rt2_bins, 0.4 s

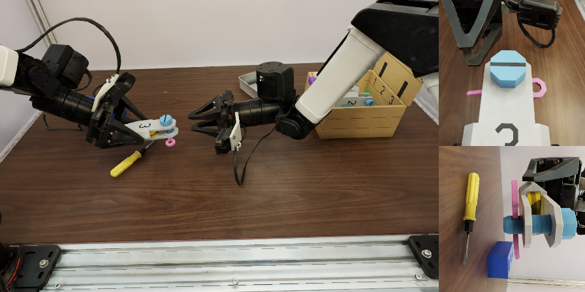R 278 70 94, -4 99 -11, 3 11 99, 24. L 237 181 105, -1 -88 -48, -100 0 2, 55. Camera -215 10 454, 75 1 -66, -1 -100 -3

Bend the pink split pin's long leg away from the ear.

0 128 128 128 127 128 129 185 129 128 126 129 128 128 214
